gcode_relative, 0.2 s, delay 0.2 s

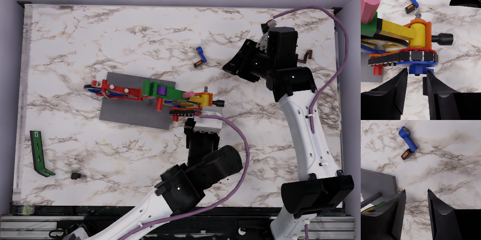R 524 -165 122, 49 38 -78, -15 -85 -51, 34. L 353 -68 186, 84 -13 -52, -10 -99 9, 25. Camera 301 0 853, 8 -1 -100, 0 -100 1

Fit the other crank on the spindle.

T1 G91 G1 X9.6 Y8.2 Z-6.0 A-3.6 B-4.0 C4.8 S34.0
T2 G91 G1 X0.0 Y0.0 Z0.0 A0.0 B0.0 C0.0 S0.0
